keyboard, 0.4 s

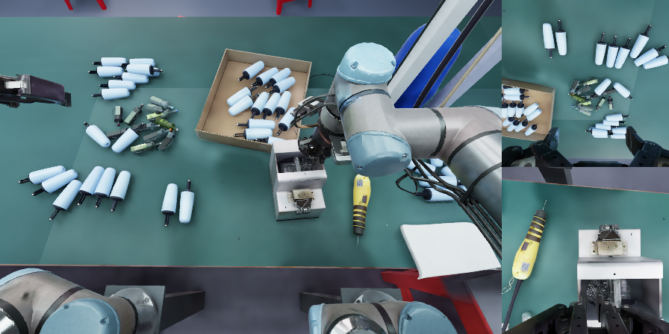R 172 580 300, -1 100 0, -100 -1 -6, 15. L -367 344 294, 2 88 48, -100 2 2, 88. Camera 757, -1 90 43, 100 1 0

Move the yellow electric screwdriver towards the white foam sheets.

R> d91 f27 s21 e9 z55
